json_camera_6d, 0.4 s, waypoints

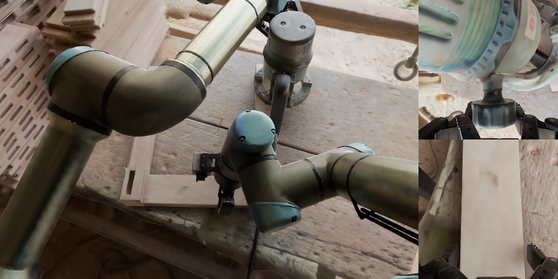R 31 128 797, -14 45 88, 6 -88 46, 88. L 234 -287 888, 66 64 40, -63 17 76, 53. Camera 768, -8 -52 -85
{"right": {"position": [0.031, 0.128, 0.797], "rotation": [-0.988, -0.114, -0.100, 0.055, -0.885, 0.463], "gripper": 0.088}, "left": {"position": [0.234, -0.287, 0.888], "rotation": [-0.419, 0.751, -0.510, -0.627, 0.166, 0.761], "gripper": 0.053}}

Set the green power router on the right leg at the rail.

{"right": {"position": [0.030, 0.131, 0.801], "rotation": [-0.988, -0.123, -0.096, 0.065, -0.883, 0.464], "gripper": 0.088}, "left": {"position": [0.233, -0.291, 0.886], "rotation": [-0.418, 0.757, -0.502, -0.623, 0.163, 0.765], "gripper": 0.012}}
